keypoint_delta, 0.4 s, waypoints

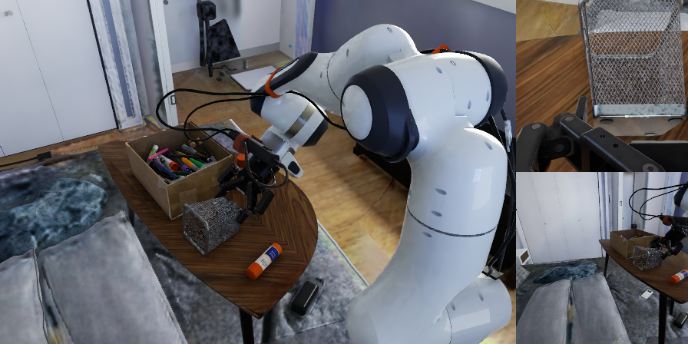R -71 695 720, -61 58 -54, -65 1 76, 88. Camera 739, 0 62 78, 100 -1 0

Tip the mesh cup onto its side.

R474464473549563543549562543
